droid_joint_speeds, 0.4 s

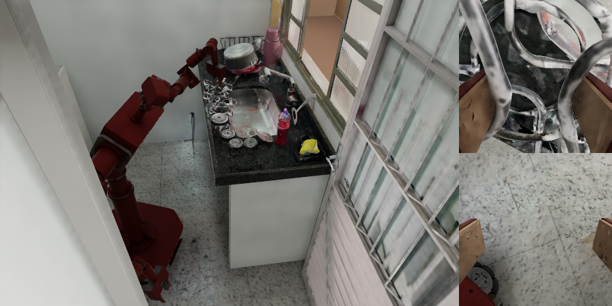R joints 117 -76 -86 -76 18 53 -10, 417 -406 -459, 31 1 -95, 2 -100 0, 74. L joints -95 -14 19 -104 -80 128 -57, 370 769 81, 6 9 -99, 86 -50 1, 41. Base. Head 45 46. Camera 916 -1047 1161, -19 72 -67, 97 25 0

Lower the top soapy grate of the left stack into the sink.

[0.00, 0.00, 0.00, 0.00, 0.00, 0.00, 0.00, 0.00, -0.05, 0.11, -0.05, 0.07, -0.05, 0.09, 0.00, 0.59, 0.000, 0.000, 0.000, 0.00, 0.00]
